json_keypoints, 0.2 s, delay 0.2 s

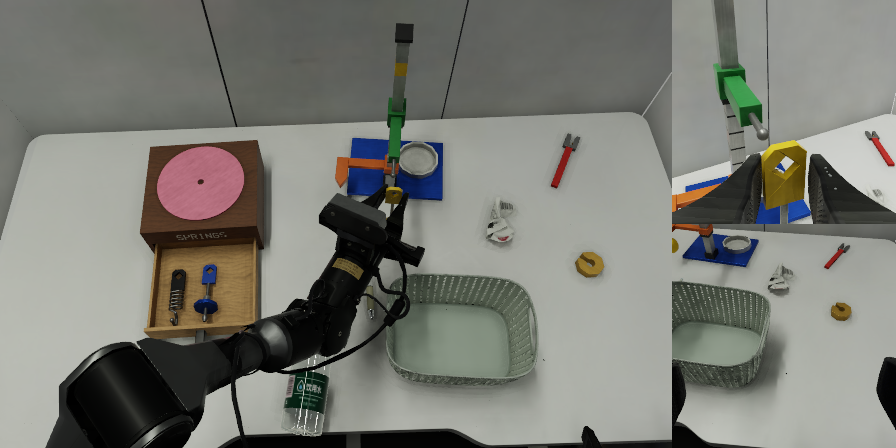R 99 -294 250, 88 8 -47, 10 -99 3, 100. L 421 -60 205, 87 -48 -11, -48 -88 0, 22. Camera 11 6 880, 48 2 -88, -2 -100 -3
{"right": {"points": [-6.3, -303.4, 307.2, 92.7, -234.6, 248.4, 105.1, -353.7, 252.0]}, "left": {"points": [316.0, -3.2, 218.4, 410.6, -78.8, 205.1, 430.7, -42.1, 205.1]}}

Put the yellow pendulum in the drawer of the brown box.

{"right": {"points": [-6.3, -303.5, 307.2, 92.7, -234.6, 248.5, 105.2, -353.7, 252.1]}, "left": {"points": [305.7, 0.4, 226.4, 402.8, -71.2, 214.4, 418.6, -42.0, 214.4]}}
